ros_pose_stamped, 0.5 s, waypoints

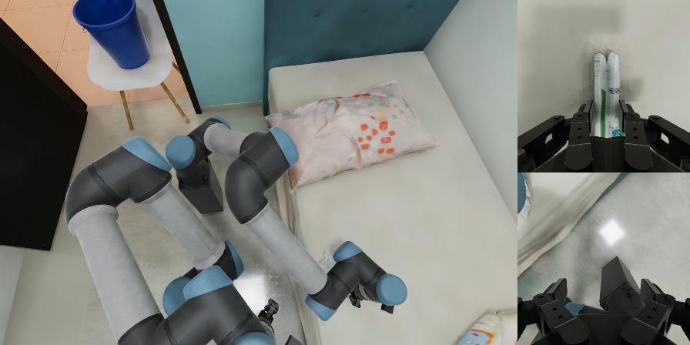R 218 -336 764, 2 1 -100, -66 -75 -2, 85. L 577 -297 487, -1 1 -100, -51 -86 0, 29. Camera 235 -224 1492, 5 39 -92, 99 -13 0
right_pose: {position: {x: 0.2185, y: -0.3363, z: 0.7644}, orientation: {x: -0.936, y: 0.352, z: -0.007, w: 0.007}}
right_gripper: {position: 0.0849}
left_pose: {position: {x: 0.5775, y: -0.2971, z: 0.4872}, orientation: {x: -0.964, y: 0.267, z: 0.004, w: 0.002}}
left_gripper: {position: 0.0286}

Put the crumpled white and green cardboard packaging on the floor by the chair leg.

right_pose: {position: {x: 0.2182, y: -0.3358, z: 0.7641}, orientation: {x: -0.936, y: 0.352, z: -0.008, w: 0.007}}
left_pose: {position: {x: 0.5068, y: -0.1929, z: 0.6025}, orientation: {x: -0.979, y: 0.203, z: 0.005, w: 0.002}}
left_gripper: {position: 0.0011}
